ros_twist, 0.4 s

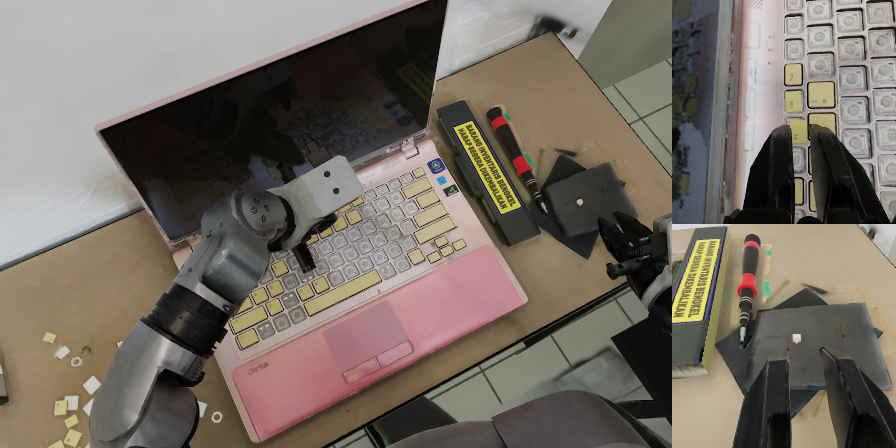R 128 -406 53, 89 -22 -40, -24 -97 -1, 16. L 309 -134 43, 9 -62 -78, -98 8 -17, 9. Camera 70 -1 671, 33 -20 -92, -51 -86 0

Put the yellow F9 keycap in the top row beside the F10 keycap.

right_twist: {linear: {x: 0.000, y: 0.000, z: 0.000}, angular: {x: 0.00, y: 0.00, z: 0.00}}
right_gripper: {position: 0.016}
left_twist: {linear: {x: 0.006, y: 0.005, z: -0.002}, angular: {x: 0.01, y: -0.01, z: 0.00}}
left_gripper: {position: 0.004}
